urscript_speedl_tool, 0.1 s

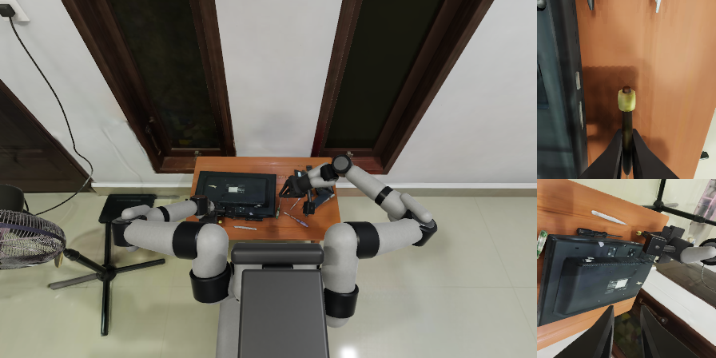R 60 954 549, -69 72 -3, -68 -67 -31, 21. L -239 1174 542, 0 100 0, -1 0 -100, 7. Camera 1191, 0 84 54, 100 -1 0

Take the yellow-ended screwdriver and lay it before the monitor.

speedl(in_tool([0.000, 0.000, 0.000, 0.00, 0.00, 0.00]), a=5) # right
rq_move(194) # right
speedl(in_tool([-0.002, -0.006, -0.003, 0.00, 0.00, 0.00]), a=5) # left
rq_move(205) # left
